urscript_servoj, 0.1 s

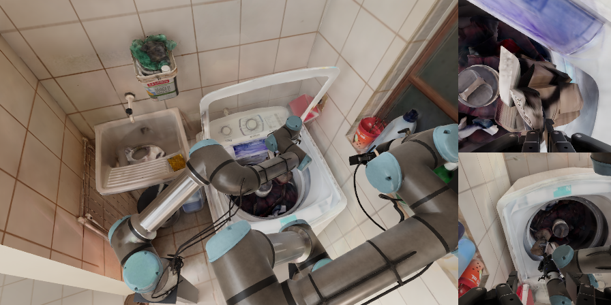R joints 27 -129 108 -77 -65 -69, 323 -395 1084, 43 7 -90, -15 99 1, 62. L joints 40 -25 50 -121 -90 82, 660 -281 600, 7 -9 -99, 74 -66 11, 9. Camera -105 14 1737, 56 2 -83, 4 -100 0
servoj([0.4781, -2.2569, 1.8778, -1.3453, -1.1427, -1.2075]) # right
rq_move(74) # right
servoj([0.6986, -0.4424, 0.8674, -2.1109, -1.5716, 1.4277]) # left
rq_move(228) # left

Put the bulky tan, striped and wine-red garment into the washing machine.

rq_move(73) # right
servoj([0.7016, -0.4102, 0.8775, -2.1638, -1.5776, 1.3877]) # left
rq_move(255) # left
